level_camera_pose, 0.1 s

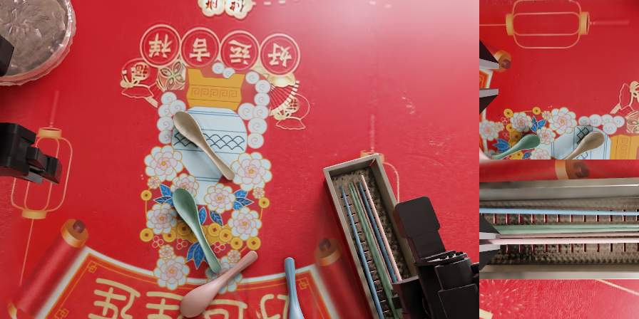R 254 813 29, -2 100 6, 96 0 27, 5. L -272 689 188, 25 97 -2, 96 -25 -7, 21. Camera 851, 0 96 29, 100 0 0
R564703257498600506596500527005 L432672297525597498596475493021

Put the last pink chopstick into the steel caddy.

R564705257499600505596500527000 L432672297525597498596475493022
